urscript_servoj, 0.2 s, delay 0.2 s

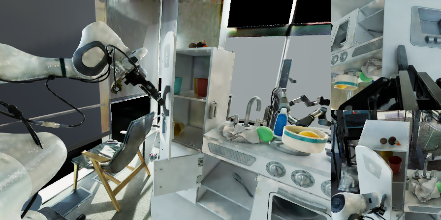R joints -64 -74 57 -145 44 130 11, 473 -36 156, 49 -49 -72, 70 72 -1, 13. Camera -79 -351 282, 86 45 -24, 48 -88 4
servoj([-1.1124, -1.2908, 0.9894, -2.5368, 0.7733, 2.2623, 0.1957])
rq_move(219)

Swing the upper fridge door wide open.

servoj([-1.0711, -1.4244, 1.0124, -2.4917, 0.7214, 2.1134, 0.4005])
rq_move(141)
